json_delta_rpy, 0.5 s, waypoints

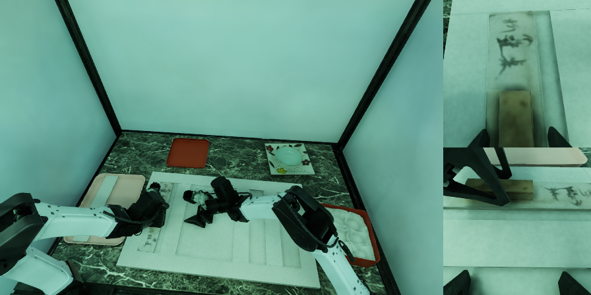R 304 116 24, 1 88 -48, 100 -1 0, 80. L 286 236 36, 64 -2 -77, -4 -100 0, 54. Camera -111 -31 817, 69 5 -72, 8 -100 1

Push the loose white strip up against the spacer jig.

{"right": {"position": {"x": 0.9, "y": 5.0, "z": -13.0}, "rotation": {"roll": 0.2, "pitch": 0.0, "yaw": 0.0}, "grip": 0.84}, "left": {"grip": 0.57}}
